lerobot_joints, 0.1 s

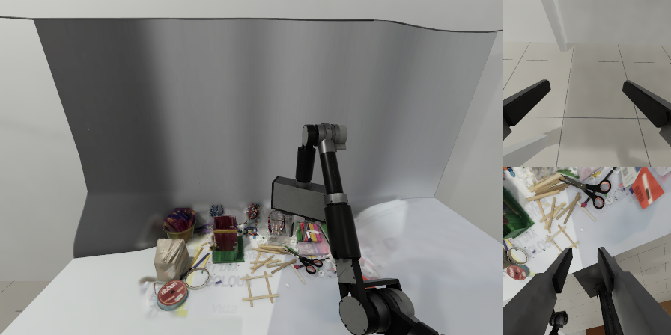R joints 166 -115 -77 -61 -26 133 28, 626 -128 220, 2 0 -100, -43 -90 -1, 29. L joints -93 -98 87 -51 27 6 -20, 654 411 -385, 75 0 -66, 0 -100 1, 82. Torso joints 407. Base. Head 0 23. Camera 129 1 645, 92 0 -40, 0 -100 0
{"right_j1.pos": 165.7, "right_j2.pos": -115.3, "right_j3.pos": -77.3, "right_j4.pos": -61.1, "right_j5.pos": -26.1, "right_j6.pos": 133.5, "right_j7.pos": 28.3, "right_grip.pos": 35, "left_j1.pos": -93.0, "left_j2.pos": -97.7, "left_j3.pos": 86.7, "left_j4.pos": -51.4, "left_j5.pos": 27.4, "left_j6.pos": 6.0, "left_j7.pos": -20.2, "left_grip.pos": 100, "t1.pos": 407.1, "forward.pos": 0.0, "left.pos": 0.0, "turn_left.pos": 0.0, "pan.pos": 0.0, "tilt.pos": 22.6}

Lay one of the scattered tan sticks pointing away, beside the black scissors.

{"right_j1.pos": 165.7, "right_j2.pos": -115.3, "right_j3.pos": -77.3, "right_j4.pos": -61.1, "right_j5.pos": -26.1, "right_j6.pos": 133.5, "right_j7.pos": 28.2, "right_grip.pos": 35, "left_j1.pos": -93.0, "left_j2.pos": -97.7, "left_j3.pos": 86.7, "left_j4.pos": -51.4, "left_j5.pos": 27.4, "left_j6.pos": 6.0, "left_j7.pos": -20.2, "left_grip.pos": 100, "t1.pos": 407.1, "forward.pos": 9.8, "left.pos": 1.8, "turn_left.pos": 0.0, "pan.pos": 0.0, "tilt.pos": 22.6}
